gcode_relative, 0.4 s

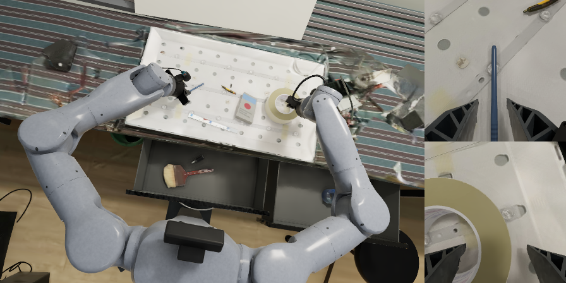R 523 -323 66, 26 -9 -96, -32 -95 0, 55. L 519 114 39, 35 -37 -86, -73 -68 0, 26. Camera 147 26 1015, 19 -5 -98, 18 -98 8

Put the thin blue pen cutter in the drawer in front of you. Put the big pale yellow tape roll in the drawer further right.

T1 G91 G1 X4.4 Y-1.0 Z-17.2 A0.0 B-0.1 C0.0 S54.4
T2 G91 G1 X4.0 Y-4.9 Z-13.5 A-0.1 B0.1 C0.1 S25.5
